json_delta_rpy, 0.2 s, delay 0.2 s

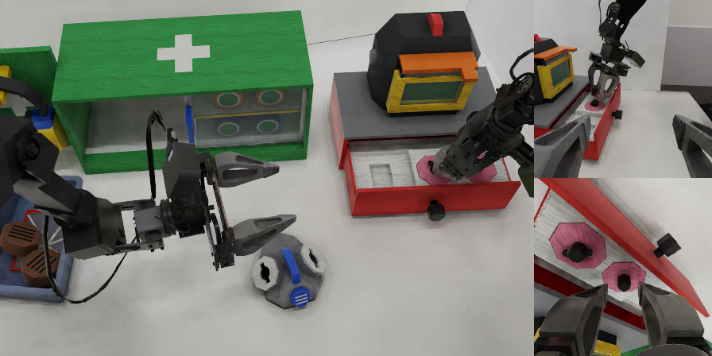R 393 -256 89, 24 24 -94, -69 73 1, 34. L 275 17 213, 18 -98 -2, -98 -18 0, 68. Camera -104 59 826, 55 -4 -83, -7 -100 0

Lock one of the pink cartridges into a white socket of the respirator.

{"right": {"position": {"x": 1.5, "y": 1.3, "z": -4.6}, "grip": 0.51}, "left": {"grip": 1.00}}
